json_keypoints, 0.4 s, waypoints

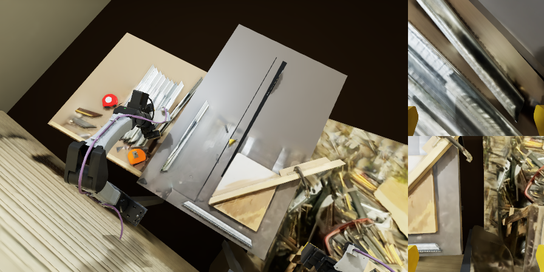R 273 -350 301, 44 0 -90, 3 -100 1, 93. L 367 396 37, 30 -12 -95, -66 -74 -12, 92. Camera 225 40 1017, 21 14 -97, 55 -83 0
{"right": {"points": [220.2, -350.4, 409.4, 271.0, -293.7, 300.8, 274.5, -406.5, 302.1]}, "left": {"points": [331.2, 409.6, 150.4, 329.5, 354.2, 30.2, 403.7, 436.9, 43.1]}}

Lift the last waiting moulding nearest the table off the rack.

{"right": {"points": [220.1, -350.4, 409.5, 270.9, -293.5, 301.0, 274.4, -406.5, 302.3]}, "left": {"points": [366.4, 381.8, 147.9, 377.0, 353.7, 28.9, 387.7, 404.0, 29.1]}}
